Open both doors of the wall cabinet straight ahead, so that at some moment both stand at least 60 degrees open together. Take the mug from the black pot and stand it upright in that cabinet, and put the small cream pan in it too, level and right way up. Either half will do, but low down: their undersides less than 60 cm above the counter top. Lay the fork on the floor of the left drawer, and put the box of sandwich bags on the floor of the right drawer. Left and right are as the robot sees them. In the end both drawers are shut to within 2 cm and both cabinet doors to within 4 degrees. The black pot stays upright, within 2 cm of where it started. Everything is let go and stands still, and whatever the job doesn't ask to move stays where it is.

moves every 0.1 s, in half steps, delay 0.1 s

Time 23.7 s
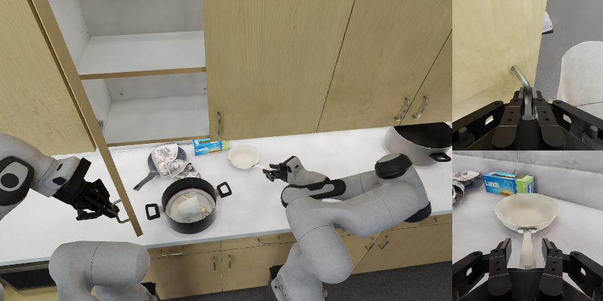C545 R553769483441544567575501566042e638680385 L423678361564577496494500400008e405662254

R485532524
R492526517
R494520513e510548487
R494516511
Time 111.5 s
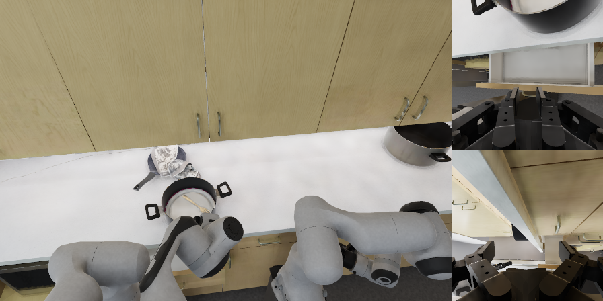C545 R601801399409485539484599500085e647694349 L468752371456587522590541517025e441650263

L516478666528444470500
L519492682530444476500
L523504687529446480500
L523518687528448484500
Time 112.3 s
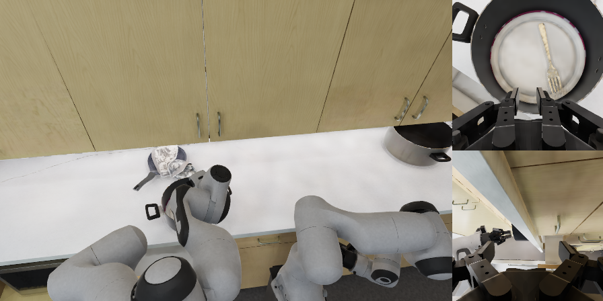C545 R601801399409485539484599500085e647694349 L474754416472593522575507565025e480653291

L506512588514478498500
L502504547512488504500
L501500524511492506500
L498498518511494506500
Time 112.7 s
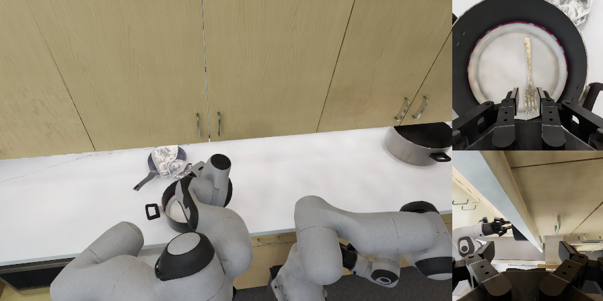C545 R601801399409485539484599500085e647694349 L476756428474594522568502573025e488655304

L494498517509496507500
L491498519509496507500
L492498517507498505500
L494500511
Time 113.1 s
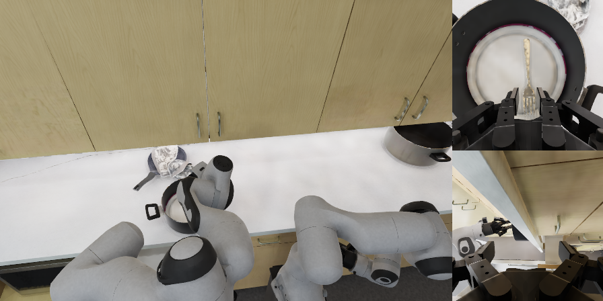C545 R601801399409485539484599500085e647694349 L476756429472593525567500574025e488657302

L497500506
hold
hold
L504500499
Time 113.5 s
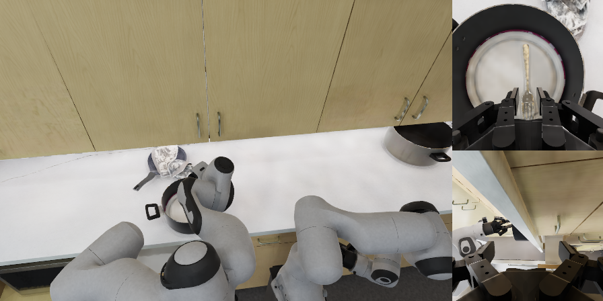C545 R601801399409485539484599500085e647694349 L475756430470591527567500575025e489660302

L504500499
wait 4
L503500496
L503500496
L503500496
L498522500496498497500
L491542505494496497500
L484564512494496497500
L479578517
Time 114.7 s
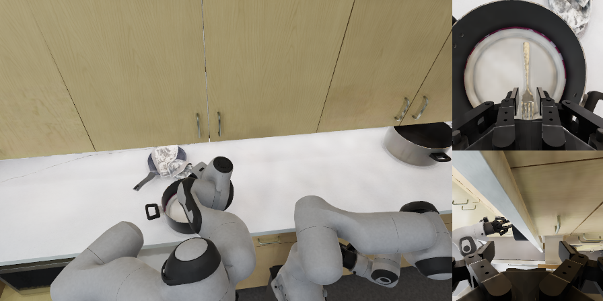C545 R601801399409485539484599500085e647694349 L474758430471592525565500576025e490660304

L477580521
L477574521
L479560517
L482550516
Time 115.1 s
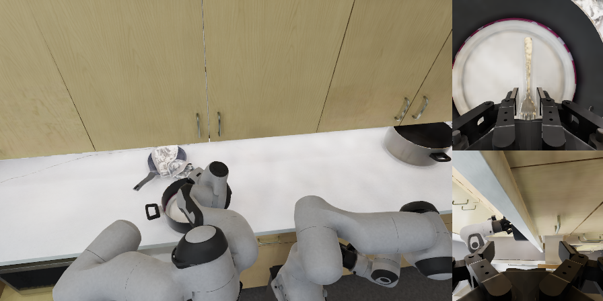C545 R601801399409485539484599500085e647694349 L472769433472593523563500577025e493662312

L486534514
L488524513
L488516511501504504500
L489510509501504504500
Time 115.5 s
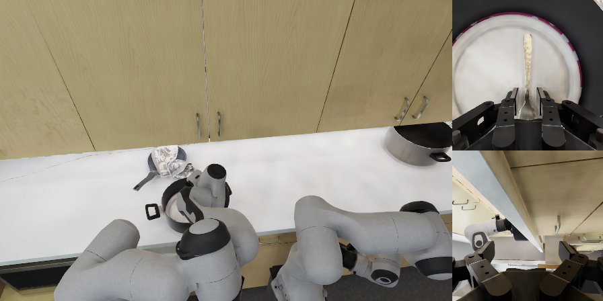C545 R601801399409485539484599500085e647694349 L471774434473594522563500577025e494663316

L487508506501504506500
L487508506501504506500
L487508506501504506500
L487508506501504506500
L487506506503504506475
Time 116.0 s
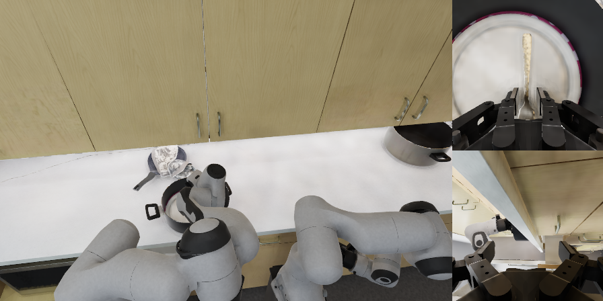C545 R601801399409485539484599500085e647694349 L471775434473594522563500577025e494663316

L489504507503502506475
L491504507503502506475
L493502505503500505490
L498502502502500502491
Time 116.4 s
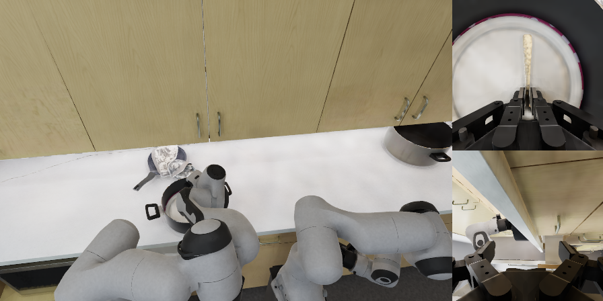C545 R601801399409485539484599500085e647694349 L470775435472593523564500577009e495664316

L498502500500500502491
L498502498500500502491
L499502496
L499502496
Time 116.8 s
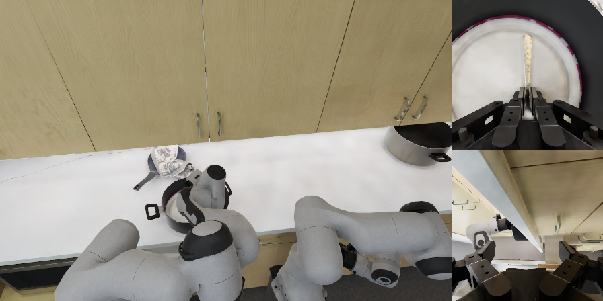C545 R601801399409485539484599500085e647694349 L470775435471593524565500576009e495666316

L499502496
L499502496
L499494496
L499484496
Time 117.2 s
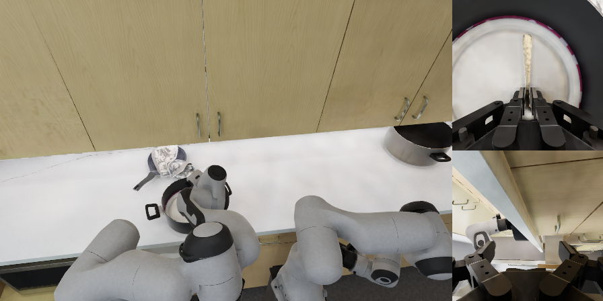C545 R601801399409485539484599500085e647694349 L470775435471593524565500576009e495666316

L496464497
L496442499
L494414503
L488394502
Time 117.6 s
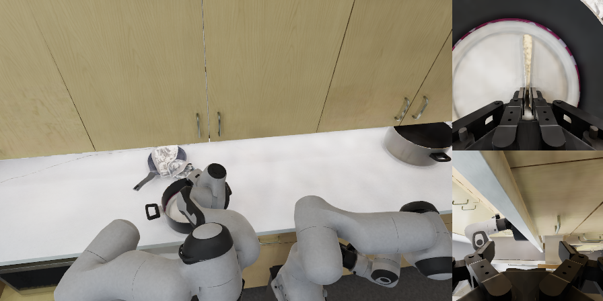C545 R601801399409485539484599500085e647694349 L470773436472593524564500576009e495666315

L482388500
L480392495
L473398450493492507491
L466402409490486513491
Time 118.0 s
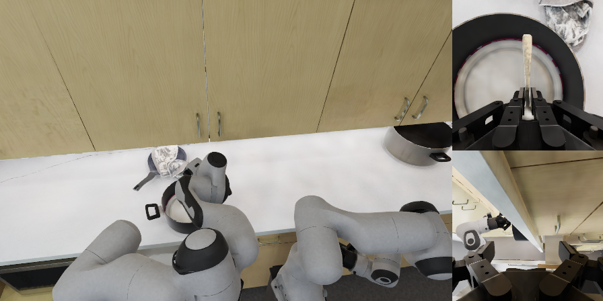C545 R601801399409485539484599500085e647694349 L470758438471592525565500576009e493663309

L463402372488480516491
L461404355489480519491
L454414348489478521491
L446426349491476523491
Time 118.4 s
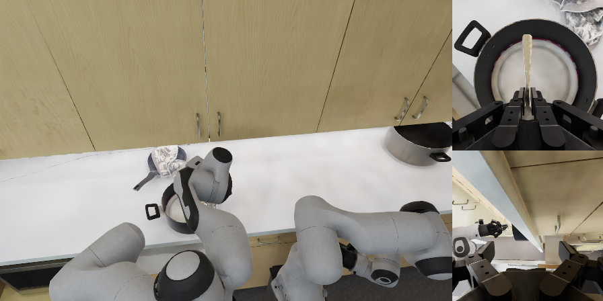C545 R601801399409485539484599500085e647694349 L469745422463591517560509580009e486660296

L439466352489472521491
L437500356489470519491
L439546373490470513491
L439576387491470509491
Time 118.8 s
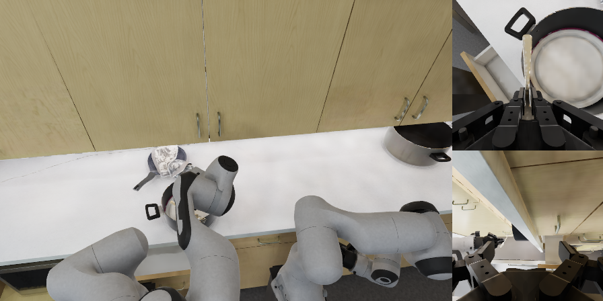C545 R601801399409485539484599500085e647694349 L466740400456590507549517585009e476661280

L447606402490472501491
L454626411490472497491
L459632414489474492491e496492499
L465634416491474493492e501486508
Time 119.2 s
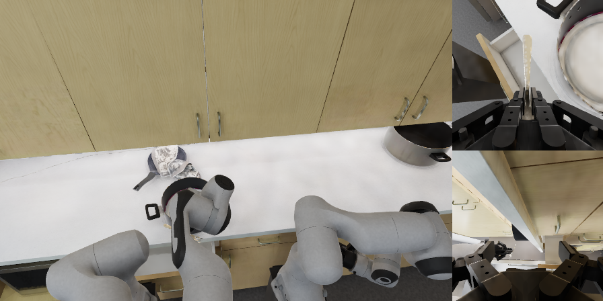C545 R601801399409485539484599500085e647694349 L462755386455589498538521590009e472664274

L472592440493482495492
L477550463494488497492
L487516480497492495492
L492502487497494495492
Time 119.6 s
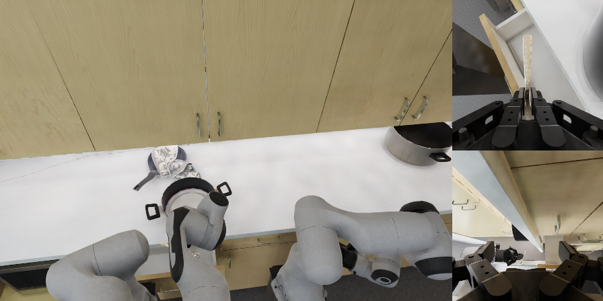C545 R601801399409485539484599500085e647694349 L459769378456590493532522592009e472667272

L492502487495494495492
L492502485495494495492
L494502483495494495492
L499502480493496495492
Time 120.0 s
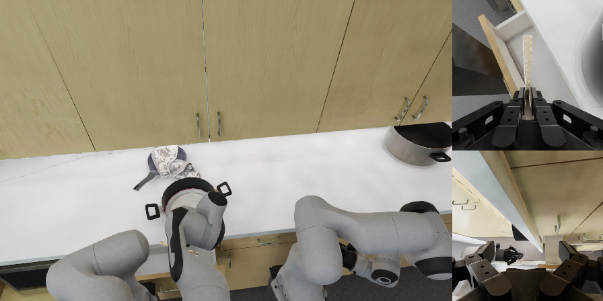C545 R601801399409485539484599500085e647694349 L458769379457590494531521593009e472667273

L505502476493498495492
L509502479492500497492
L508500485494500497492
L503498490
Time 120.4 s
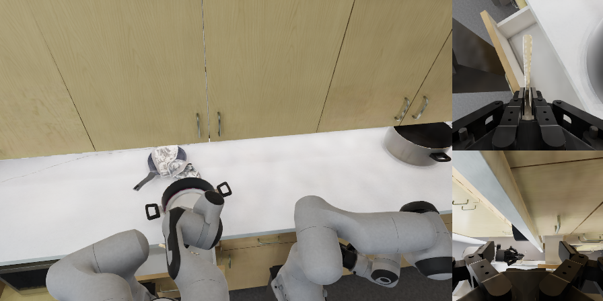C545 R601801399409485539484599500085e647694349 L458770377459591491530522593009e472663274

hold
L496496501
L495498505
L497498506
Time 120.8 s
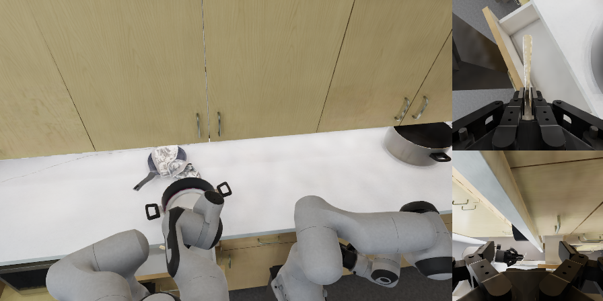C545 R601801399409485539484599500085e647694349 L459769376460591490530523593009e471660275

L497500504
L499500504
L499500504
L499500504
L499500504
L499500504
L505522511505504497492
L508544517509506491492
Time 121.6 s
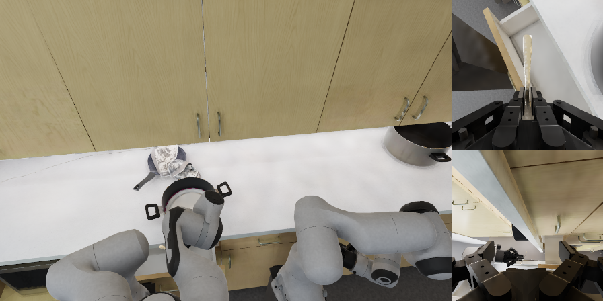C545 R601801399409485539484599500085e647694349 L458769376459591490530523593009e471660275

L513568522512508484492
L515582522511510479492
L513586524511512477492
L512584528511512477492
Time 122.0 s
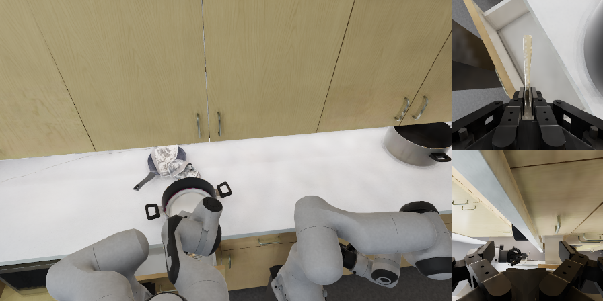C545 R601801399409485539484599500085e647694349 L461777379465594497534515593009e473663276

L514584530513512478492
L516584532513512478492
L517578537514518484492
L517574541518524488492
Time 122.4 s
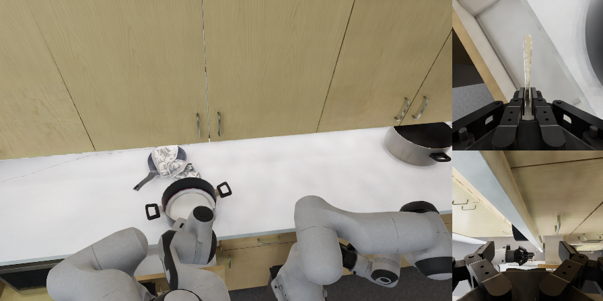C545 R601801399409485539484599500085e647694349 L462788381476597504540506592009e476667277

L516564545520536499492
L514558546523544507492
L512552548525550511492
L512548548526554514492
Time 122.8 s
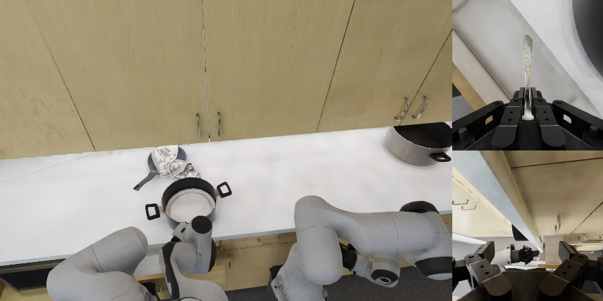C545 R601801399409485539484599500085e647694349 L464796385478596515553499585009e477675276

L510556544520552513492
L511566540514550512492
L511578538507544511492e500604498
L513586538503540510492e516596518
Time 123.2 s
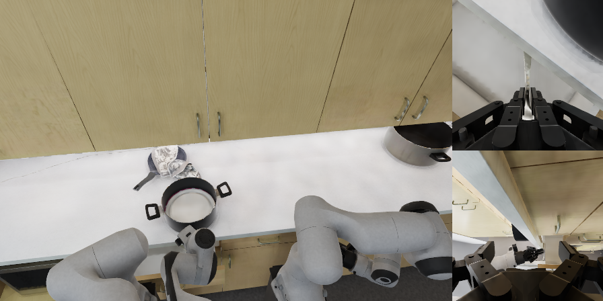C545 R601801399409485539484599500085e647694349 L465803388477593528572497569009e475686271

L513586534501536508492
L514584530497532508492
L510574528497526506492e531554539
L509564525499522504492e533542541
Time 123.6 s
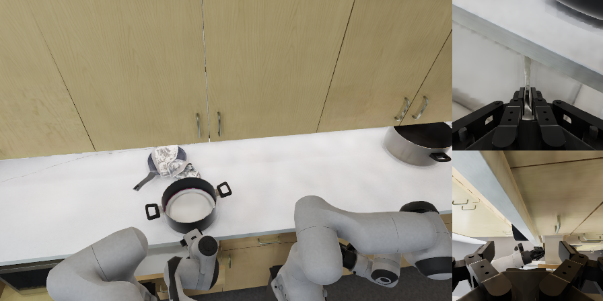C545 R601801399409485539484599500085e647694349 L466812390476592531583503556009e476696272

L507552523500516500492
L506542517498512500492
L504532513498508498492e522514529
L502524512500506498492e515512520
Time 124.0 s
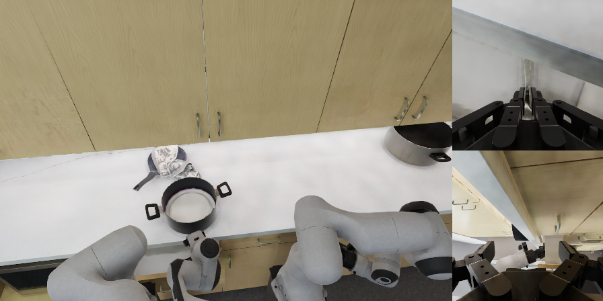C545 R601801399409485539484599500085e647694349 L467818392476592531587506550009e479698276

L501520510
L501518508
L501516506
L499516506
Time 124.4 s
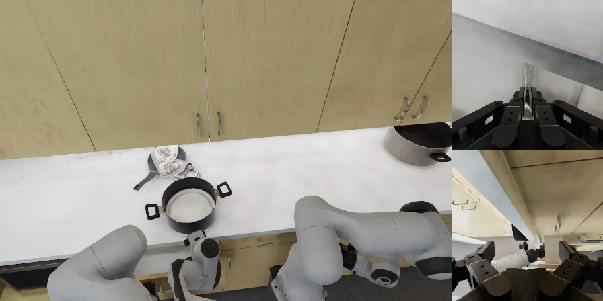C545 R601801399409485539484599500085e647694349 L467819392476592532587506549009e481699278

L499514506
L499510506
L499506506
L501502506
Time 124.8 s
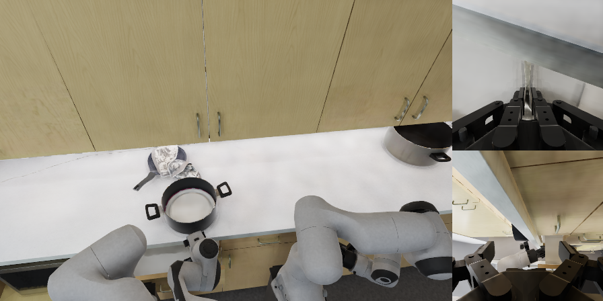C545 R601801399409485539484599500085e647694349 L467820393477592532588505548009e481699279

hold
hold
hold
hold
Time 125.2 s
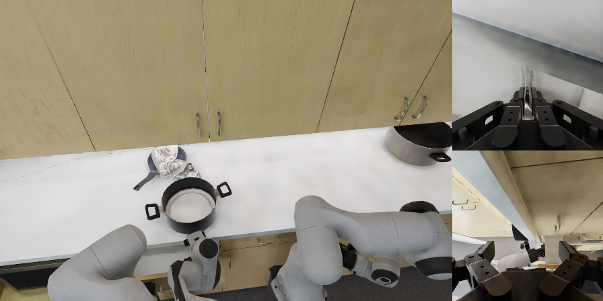C545 R601801399409485539484599500085e647694349 L467821393477592532588505548009e481700279

hold
L500498498500500500516
L500498498500500500516
L500498498500500500516
L500498498500500500507
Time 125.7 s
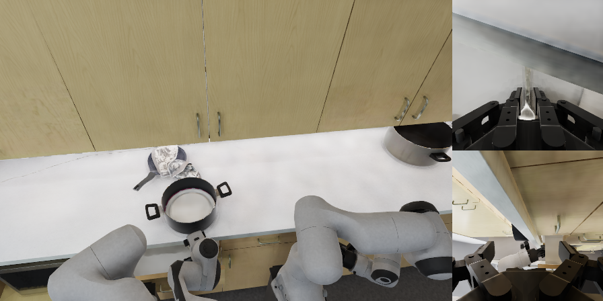C545 R601801399409485539484599500085e647694349 L467821393477592532588505548020e481700279

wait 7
L503476492
L508454483
L516428474
L518408460e489386480
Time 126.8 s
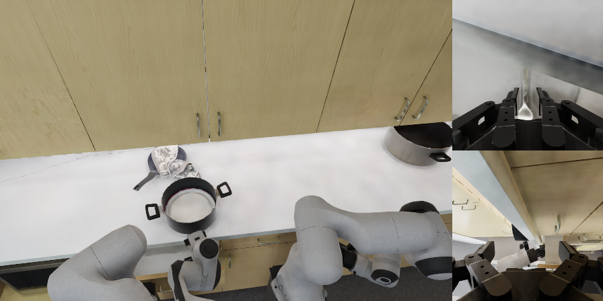C545 R601801399409485539484599500085e647694349 L469819394478592534588504547024e480699278

L520386444e483352479
L519372434494496499500
L520362428492494499500
L514360425490494499500
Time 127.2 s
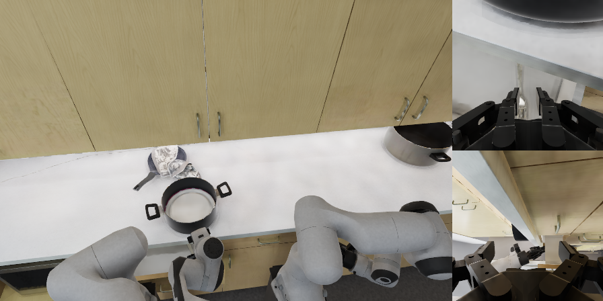C545 R601801399409485539484599500085e647694349 L474805391479590537589502545024e476688273

L516378415497500504476
L517398407503508508476
L516432401515520520476
L515458403526528532491
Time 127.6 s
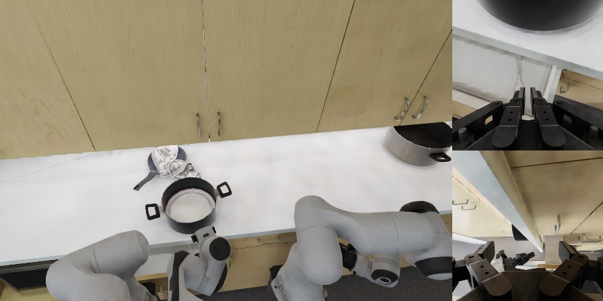C545 R601801399409485539484599500085e647694349 L480788382478589540590503543005e465670267

L514482413533532539500
L516498427538534544500
L523534447540530548500
L539566465543528552499
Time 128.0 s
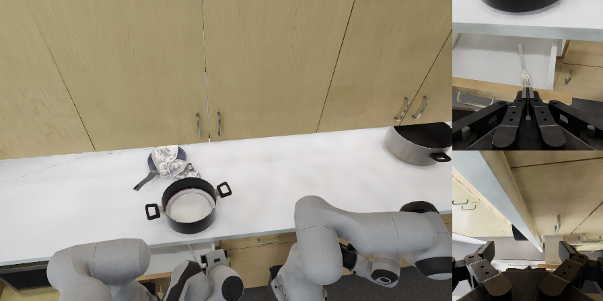C545 R601801399409485539484599500085e647694349 L484785365472579554595514528001e446670256

L555610483539520552499
L565640499537514552499
L548612531529506538499
L529574556521502525499e579600529
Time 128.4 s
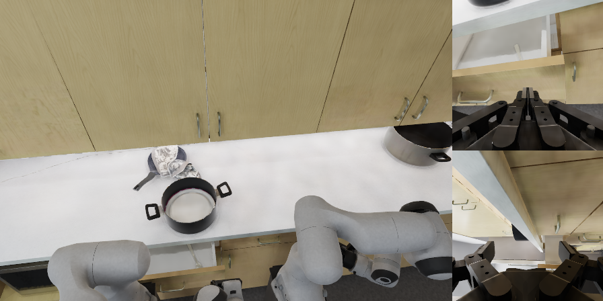C545 R601801399409485539484599500085e647694349 L490799356464563569593531520001e440687252

L513532568514500516499e573544530
L500504561507496509499
L500496542501496504499
L500496532
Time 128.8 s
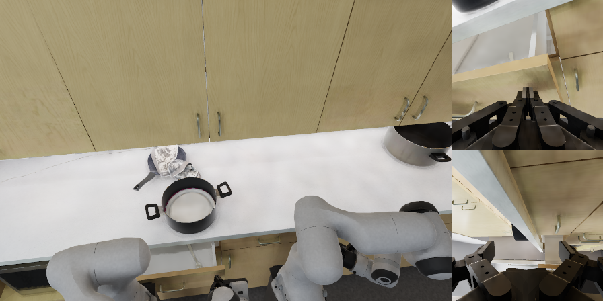C545 R601801399409485539484599500085e647694349 L492806365460555573590536523001e448700255

L497496536503500505499
L496496546505500507499e555484524
L493496564507498507499e566490531
L491496578509496507499
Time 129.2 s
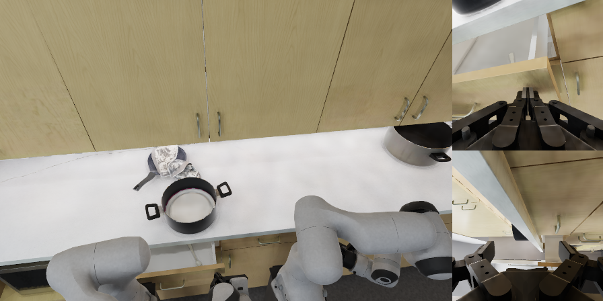C545 R601801399409485539484599500085e647694349 L492806368459554574590536524001e452700256

L492496590509492507499
L491498598511492508499
L489498610515492510499e581524556
L487498621517494510499e580534561
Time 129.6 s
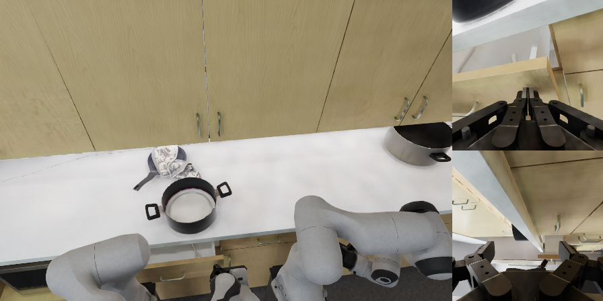C545 R601801399409485539484599500085e647694349 L491806378456552573589537527001e460701261

L486498629519492511499
L486498631519492509499
L487498623519494511499
L489498613519496511499e563536567
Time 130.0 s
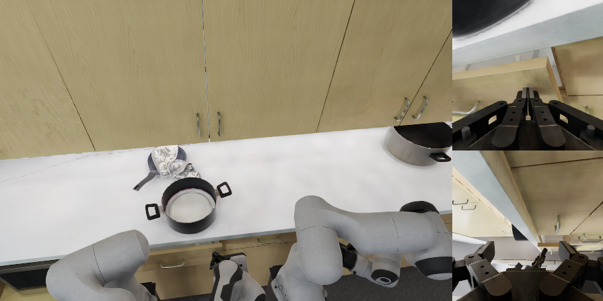C545 R601801399409485539484599500085e647694349 L489806392452547574587537533001e469704268

L489498595515498510499e560520565
L491498582511498506499
L494498560505498505499
L496496546e542486544
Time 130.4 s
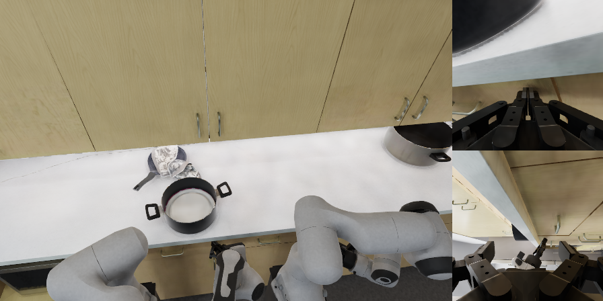C545 R601801399409485539484599500085e647694349 L488806404449541576585538536001e475708275

L500500500500500500499
hold
hold
hold
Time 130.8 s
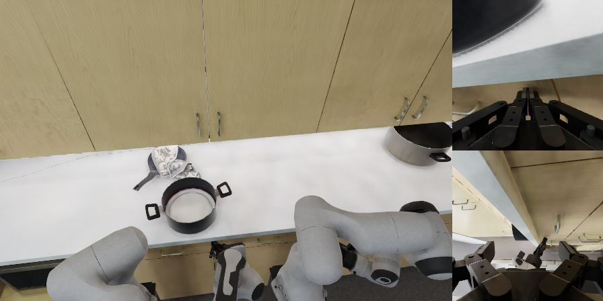C545 R601801399409485539484599500085e647694349 L488806404449540576585537537001e477707276

hold
Le495506495
Le491510493
L496498499
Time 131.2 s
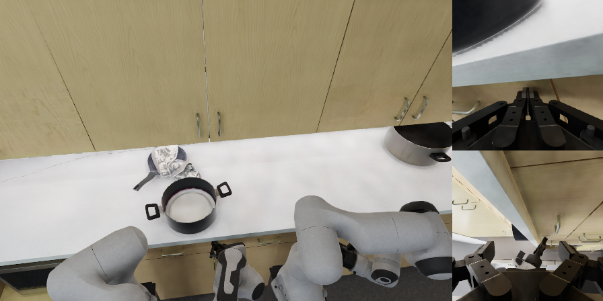C545 R601801399409485539484599500085e647694349 L488807404450541576585537537001e478706276

L498496502
L498494502
L500494502
L500494502
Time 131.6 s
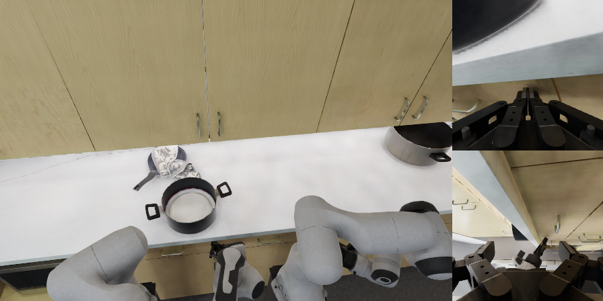C545 R601801399409485539484599500085e647694349 L488807404449543575585537537001e477706276

L502494502
hold
hold
L499500504
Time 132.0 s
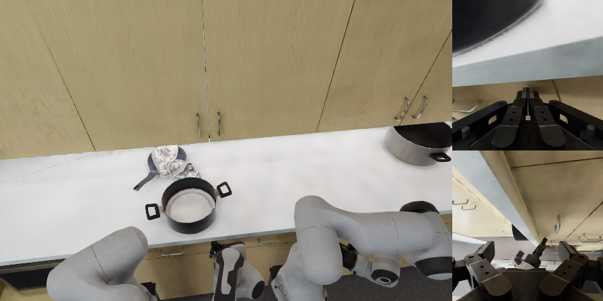C545 R601801399409485539484599500085e647694349 L488806404450543575585537536001e477707275

L499502504
L499502504
L502504502
L502504500
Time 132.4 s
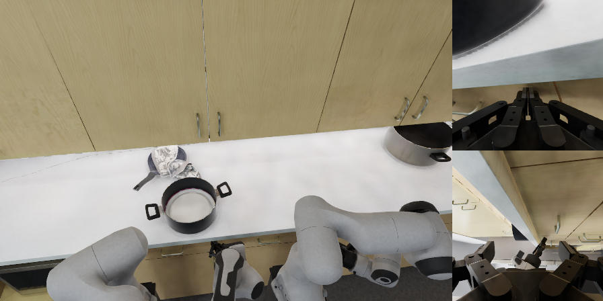C545 R601801399409485539484599500085e647694349 L487806404450542576585537536001e476708275

L502504500
L505500476
L509498451
L513492431500500500540
L515486417500500500540e482442469
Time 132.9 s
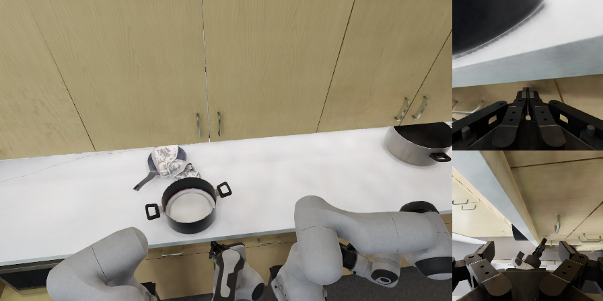C545 R601801399409485539484599500085e647694349 L488805402449541576585538536001e474707273

L514482411499498496540e486428470
L508478410497496495540
L504476410496496497540
L500470411496496497540
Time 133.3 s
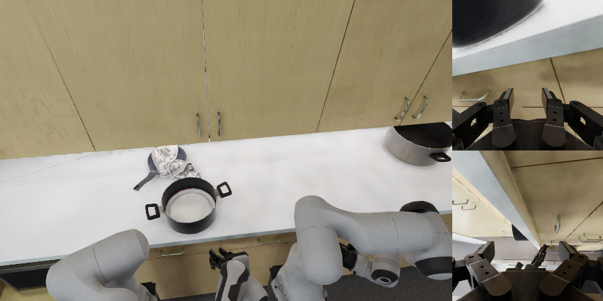C545 R601801399409485539484599500085e647694349 L491804392450540577585538536045e470705268

L495472433496496497534e498420486
L492474455498498498521e505430495
L489478474498496500509
L486484484
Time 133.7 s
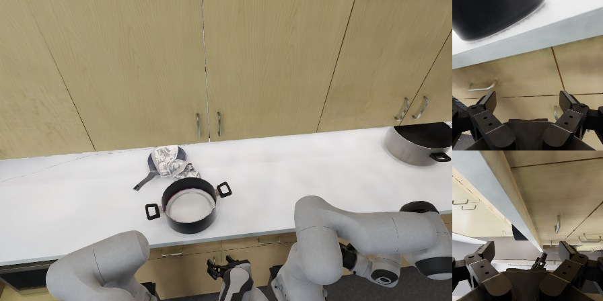C545 R601801399409485539484599500085e647694349 L492803384451540577586538535085e467700265

L487488488
L489488488
L492492485
L497498479494498497500
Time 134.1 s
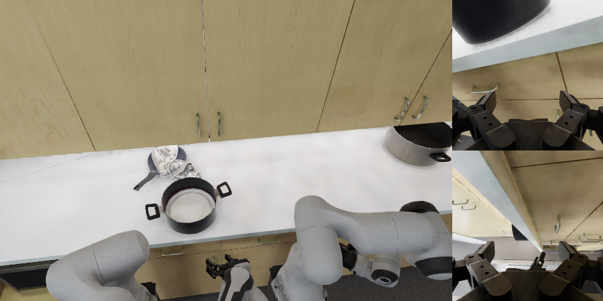C545 R601801399409485539484599500085e647694349 L491801385449538577585538537085e468698266

L501502476492500497500
L505506480494502497500
L506504489
L502504500
